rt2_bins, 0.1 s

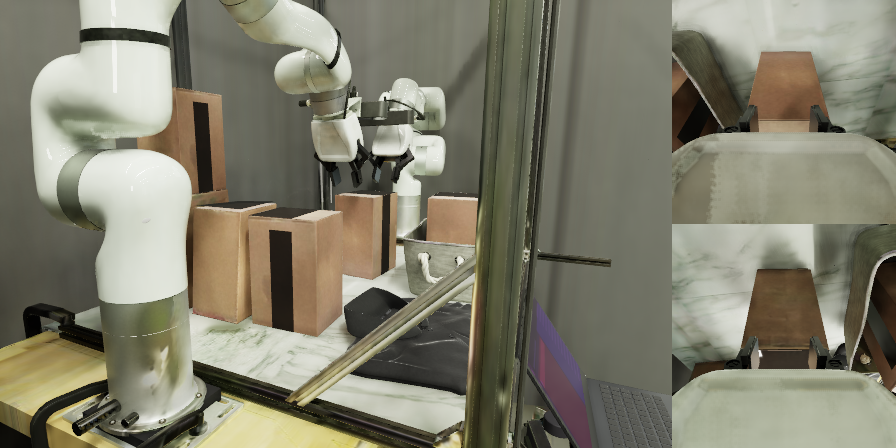R -22 -249 240, 5 44 -90, -99 11 0, 50. L -2 -34 248, -5 -37 -93, 99 -12 0, 51. Camera -413 853 330, 44 -88 -19, -90 -44 0

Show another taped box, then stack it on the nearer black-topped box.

0 128 128 128 128 128 128 111 128 128 128 128 128 128 113
